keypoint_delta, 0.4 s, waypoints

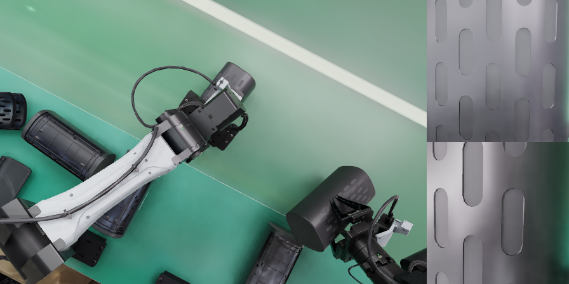R 285 587 -139, -28 77 58, 20 64 -74, 98. L 9 638 91, 20 93 31, 79 4 -61, 97. Camera 715, 2 100 4, 100 -2 0

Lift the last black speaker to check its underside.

R516497507524516491539491521 L497496496501503493494503498
